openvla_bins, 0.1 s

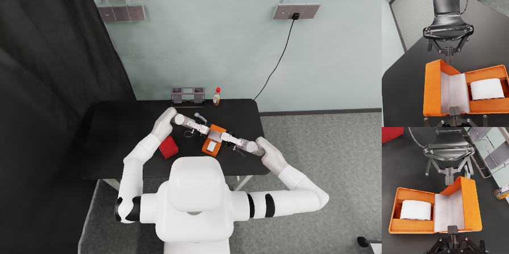R 205 65 1242, -51 -19 84, 37 -93 2, 0. L 112 29 1263, 76 31 57, -37 93 -1, 0. Camera 1227, 1 -50 -87

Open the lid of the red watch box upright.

127 129 125 130 127 124 0 119 132 126 129 125 125 0
